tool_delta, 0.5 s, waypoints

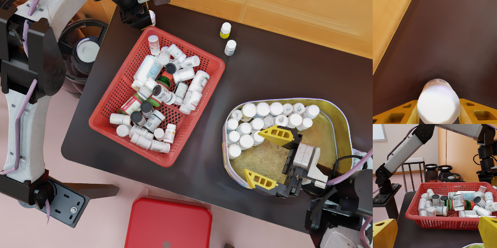R 140 571 64, -92 0 40, 40 2 92, 74. L -103 730 454, 38 92 5, 24 -4 -97, 34. Camera 768, 1 98 21, 100 -1 0

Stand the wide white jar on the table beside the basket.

R500500500500500500500 L507496497502504501493
